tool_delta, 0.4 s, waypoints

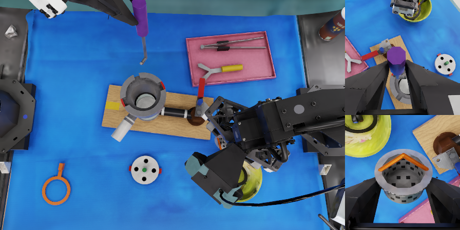R 138 473 53, 2 100 2, -76 0 65, 45. L -40 260 189, 61 70 -38, -51 -3 -86, 16. Camera 668, 3 98 21, 100 -3 0

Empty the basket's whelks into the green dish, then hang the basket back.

R497545497504538495455 L500500500500500500484
